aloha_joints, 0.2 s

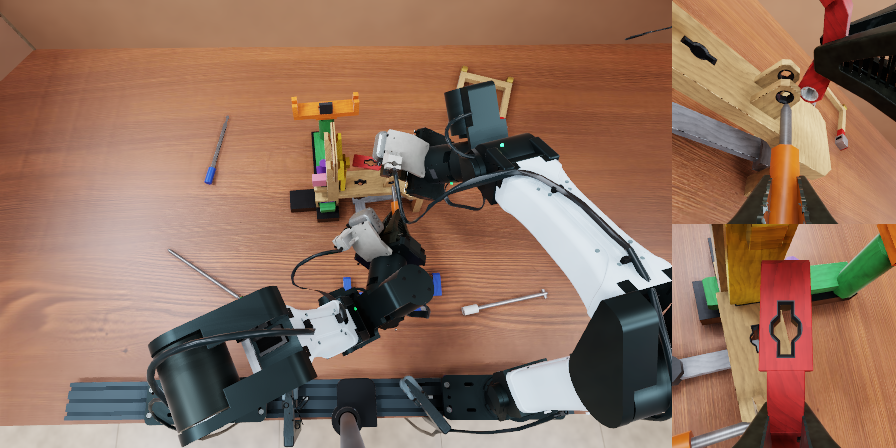R joints 15 96 68 -33 -28 -62, 369 -72 146, 30 56 -77, 95 -18 24, 13. L joints -65 109 40 44 -49 -67, 295 -76 107, 94 -22 -28, 5 -70 71, 13. Camera 62 30 787, 31 0 -95, -1 -100 0
[-1.143, 1.908, 0.706, 0.771, -0.849, -1.165, 0.14, 0.257, 1.671, 1.185, -0.569, -0.487, -1.082, 0.14]

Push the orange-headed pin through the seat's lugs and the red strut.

[-1.143, 1.908, 0.706, 0.771, -0.849, -1.165, 0.01, 0.247, 1.742, 1.268, -0.653, -0.534, -1.144, 0.01]
